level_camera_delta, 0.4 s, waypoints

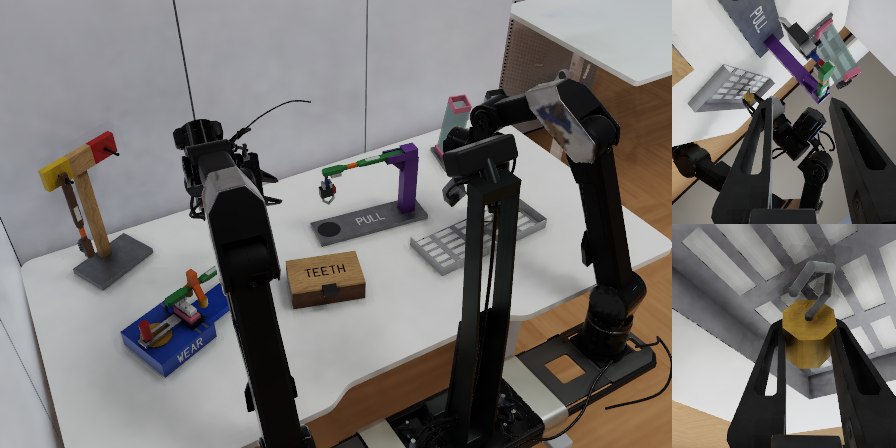R 320 889 1063, 20 98 1, -1 -1 100, 26. L -122 734 964, 51 59 62, -15 -65 75, 35. Camera 922, -1 65 76, 100 1 0

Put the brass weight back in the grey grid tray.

R502511498500501500489 L500500500501500500501
